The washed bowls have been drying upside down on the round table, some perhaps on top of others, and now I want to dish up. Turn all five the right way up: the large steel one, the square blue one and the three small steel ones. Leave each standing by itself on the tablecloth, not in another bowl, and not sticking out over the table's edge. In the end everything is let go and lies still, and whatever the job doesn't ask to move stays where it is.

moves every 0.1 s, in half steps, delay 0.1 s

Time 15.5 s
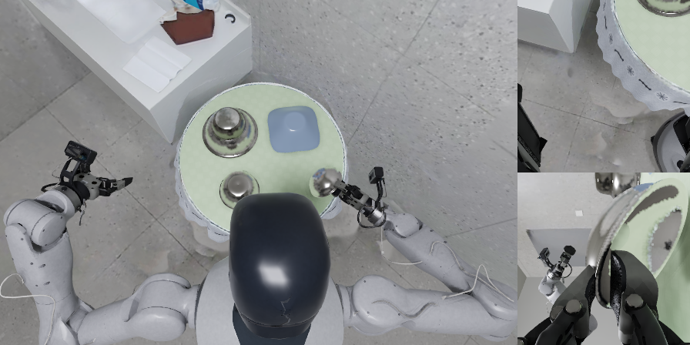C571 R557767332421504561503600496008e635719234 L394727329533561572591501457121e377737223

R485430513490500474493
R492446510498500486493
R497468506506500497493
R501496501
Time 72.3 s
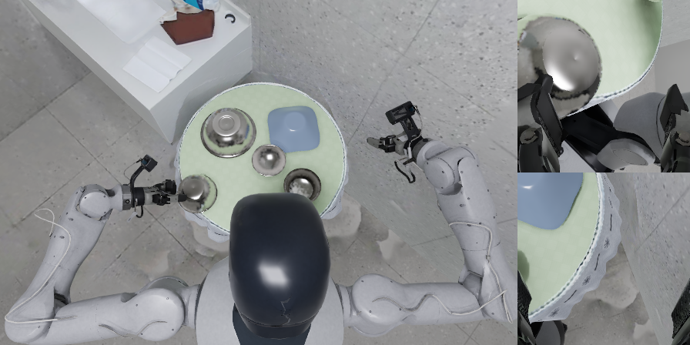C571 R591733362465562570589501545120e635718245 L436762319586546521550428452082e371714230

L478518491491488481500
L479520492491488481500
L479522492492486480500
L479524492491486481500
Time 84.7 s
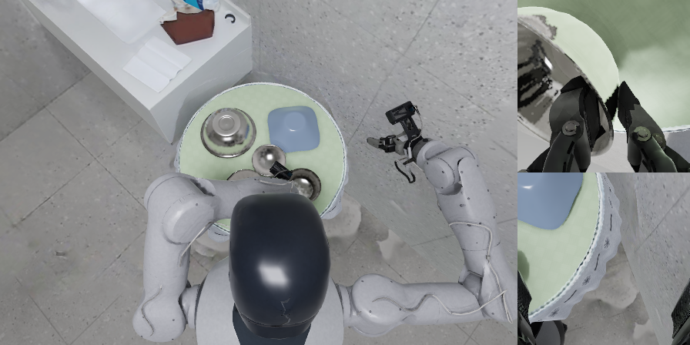C571 R591733362465562570589501545120e635718245 L496777317476594524578533447010e461659285

L503506503504502504491
L501508501
L504508502501500504491
L504508502501500504491
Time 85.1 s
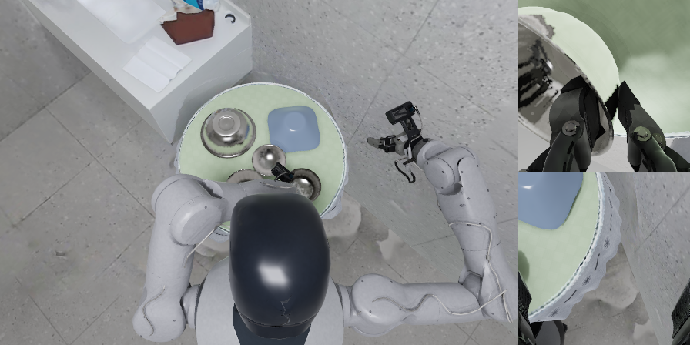C571 R591733362465562570589501545120e635718245 L496778317473593526576537447010e464660284

L501510501501502504491
L501508501
L501502504
L501500504
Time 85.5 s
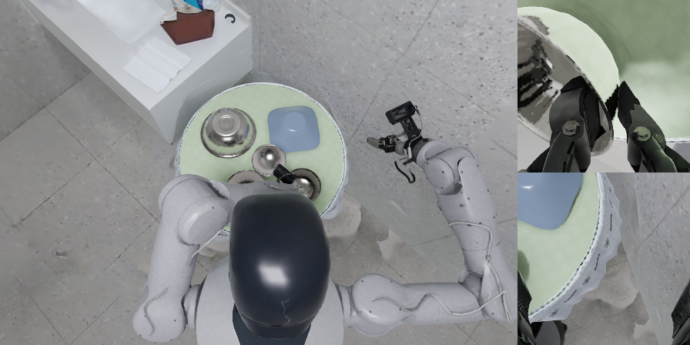C571 R591733362465562570589501545120e635718245 L496780317471592526575539446010e466662284

hold
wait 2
L501498501501500501514
L500498500501500501512
L500500500500500500509
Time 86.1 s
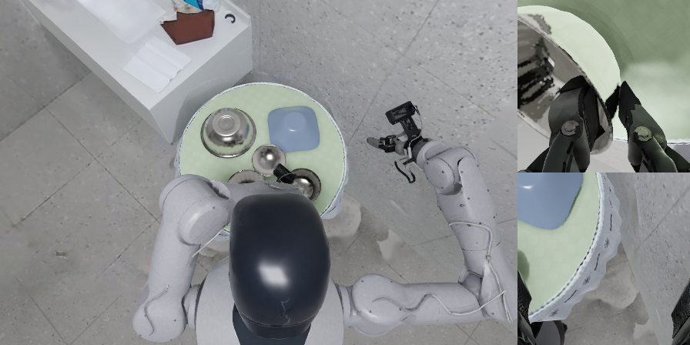C571 R591733362465562570589501545120e635718245 L496780317471592527575539447011e467662284

hold
hold
hold
L501496499500500500520
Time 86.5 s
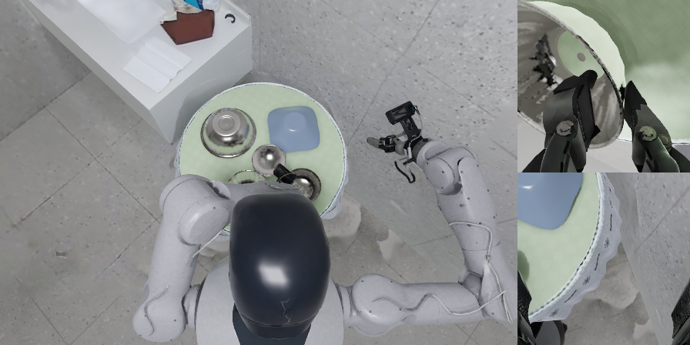C571 R591733362465562570589501545120e635718245 L496780317471592527575539447020e467662284

L501494499500500500520
L510472493500500500516
L519452488500500500506
L520438492501500499511
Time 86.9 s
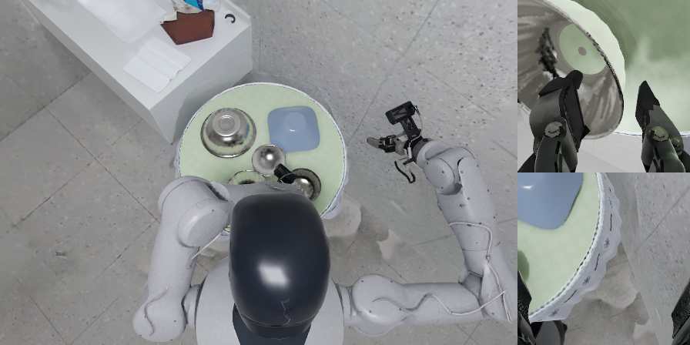C571 R591733362465562570589501545120e635718245 L497777316470592526575539447042e466660282

L514436495501500499509
L511436498501500499514
L511436498501502499509e478476476
L508460500501502499506e485488489
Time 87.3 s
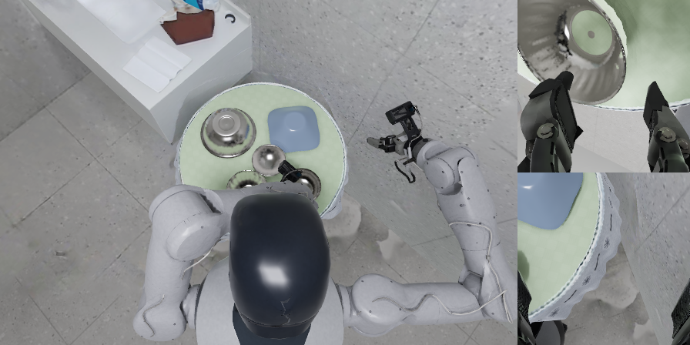C571 R591733362465562570589501545120e635718245 L499764314470592526575539447057e464654277

L506488500
hold
hold
L497500511503498500508
L495500524504498499508
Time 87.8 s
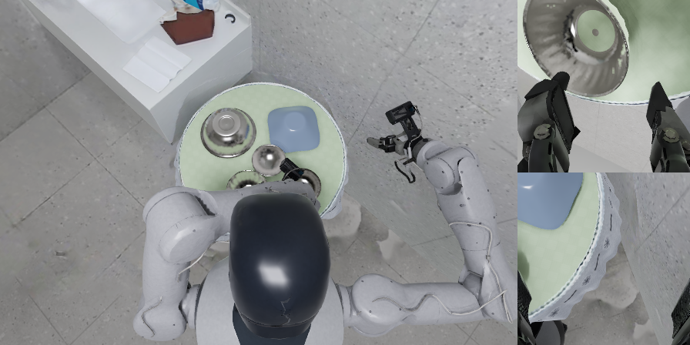C571 R591733362465562570589501545120e635718245 L500761315471592527575539447061e462653275

L493500531504498499505
L492500529504498499500
L492500529506498497500
L493500528506498497500
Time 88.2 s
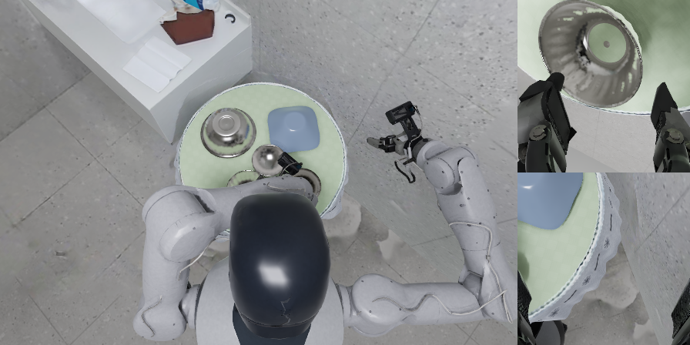C571 R591733362465562570589501545120e635718245 L499761320472591530576541449067e462653276

L492500529504498499500
L493500525503498500500
L493500525504498499508
L493502525504498499508
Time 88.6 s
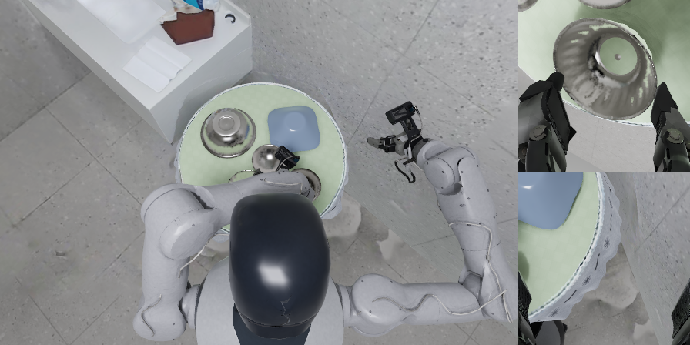C571 R591733362465562570589501545120e635718245 L498761326472590533577542451069e461654277

L490502528504498499505
L492500529504498499500
L492500529504498499500
L493502531504500499500
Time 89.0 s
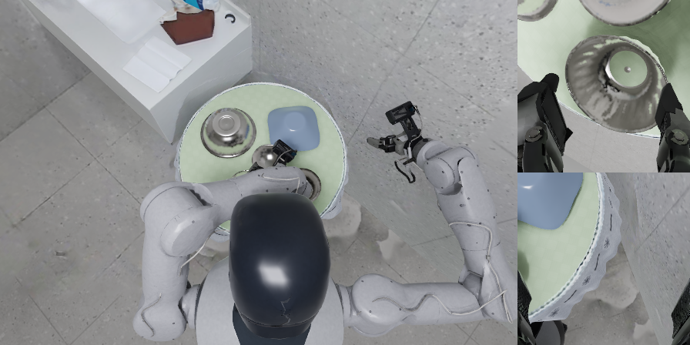C571 R591733362465562570589501545120e635718245 L496761331472589536577543453074e461655278

L492502529504500499500
L493500522
L495500524503498500507
L493500528504498499507
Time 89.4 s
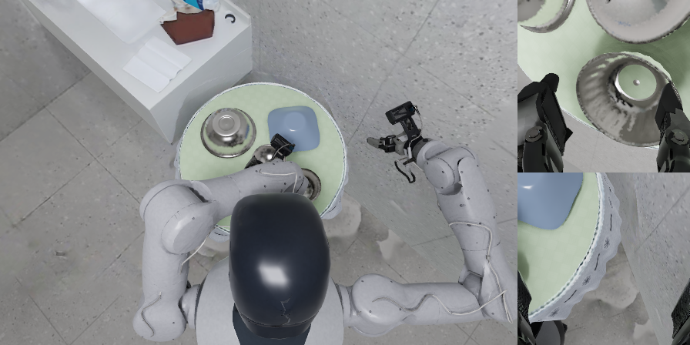C571 R591733362465562570589501545120e635718245 L495760336473588538578544455076e460655280

L492502529504498499500e491510517
L490502528
L490502528504498499500
L492502529
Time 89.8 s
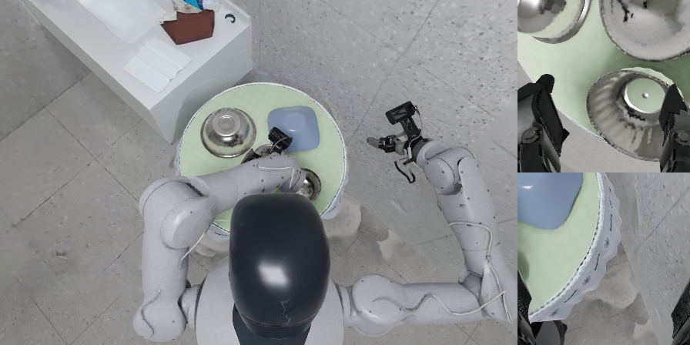C571 R591733362465562570589501545120e635718245 L494760342473587541578544457081e459657282

L492502529504498499500
L492502524
L492502524503498500506
L492500527504498499506
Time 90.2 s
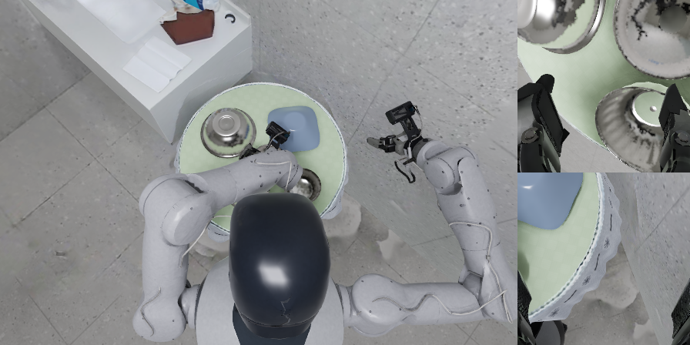C571 R591733362465562570589501545120e635718245 L492760348473586543579545459082e459658284

L492500529
L492502529503498500500
L490502531504498499500e489512518
L493502528e486512518
